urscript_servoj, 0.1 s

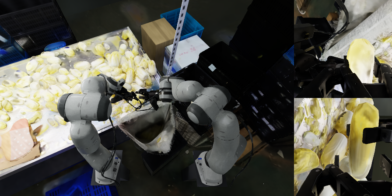R joints 44 28 -6 -120 127 130 -60, 480 154 135, 20 92 -33, 6 32 94, 72. L joints -41 10 36 -137 -62 117 52, 435 170 132, -15 -70 -70, 14 68 -72, 41. Camera -174 44 1228, 50 3 -87, 1 -100 -3
servoj([0.7600, 0.4847, -0.0998, -2.0950, 2.2079, 2.2711, -1.0507]) # right
rq_move(45) # right
servoj([-0.7222, 0.1725, 0.6367, -2.3979, -1.0739, 2.0470, 0.9119]) # left
rq_move(136) # left

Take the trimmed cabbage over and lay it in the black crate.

servoj([0.7651, 0.4963, -0.0968, -2.0803, 2.2102, 2.2781, -1.0478]) # right
servoj([-0.7292, 0.1574, 0.6344, -2.4059, -1.0730, 2.0574, 0.9008]) # left
rq_move(253) # left
